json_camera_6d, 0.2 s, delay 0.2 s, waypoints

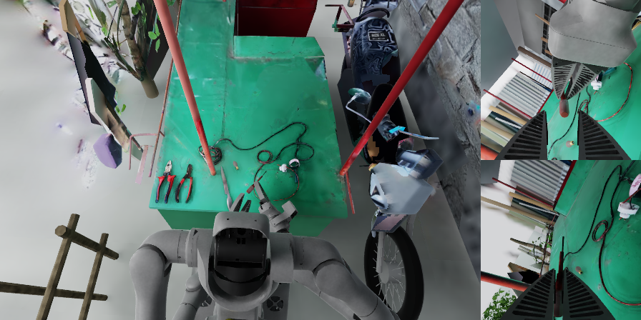R 74 108 1263, -36 -73 59, 43 43 79, 12. L 20 170 1243, 41 -81 42, 49 58 65, 50. Camera 1291, 1 -48 -88
{"right": {"position": [0.074, 0.108, 1.263], "rotation": [0.829, -0.535, -0.163, 0.432, 0.428, 0.794], "gripper": 0.012}, "left": {"position": [0.020, 0.170, 1.243], "rotation": [0.770, 0.063, -0.634, 0.488, 0.583, 0.650], "gripper": 0.050}}

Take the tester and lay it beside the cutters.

{"right": {"position": [0.073, 0.108, 1.263], "rotation": [0.829, -0.536, -0.160, 0.430, 0.426, 0.796], "gripper": 0.000}, "left": {"position": [0.020, 0.170, 1.243], "rotation": [0.768, 0.059, -0.637, 0.491, 0.586, 0.645], "gripper": 0.050}}
